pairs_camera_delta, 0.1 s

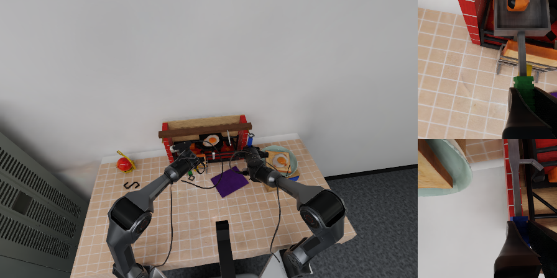R 187 42 932, 6 -33 94, -100 -4 5, 18. L -97 120 921, -11 21 97, 95 -26 16, 18. Camera 939, -3 -65 -76

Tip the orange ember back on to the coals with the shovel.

R: grip=-18 | L: position x=+0 y=-2 z=+0 rotation rx=+0.7 ry=-0.2 rz=+0.5 grip=-18
